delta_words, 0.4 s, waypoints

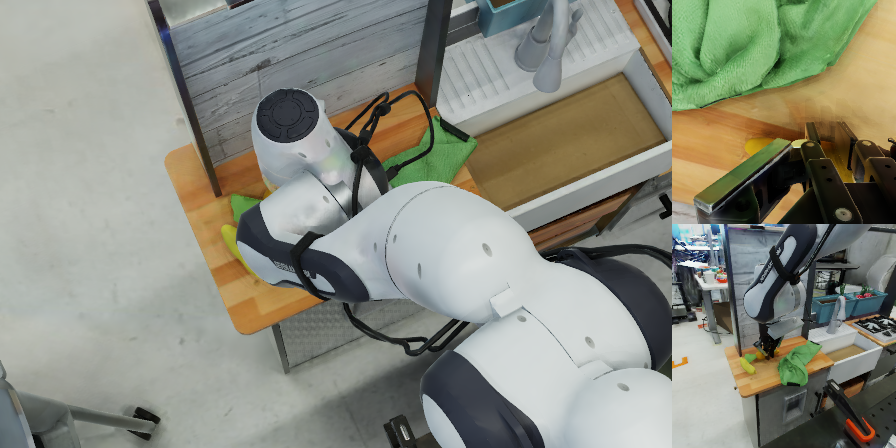R -36 1377 428, 3 100 0, -75 2 -66, 17. Camera 1404, 1 96 28, 100 -1 0

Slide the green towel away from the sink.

R left 5 down 5 away 5 cw 1 tipleft 2 close 1
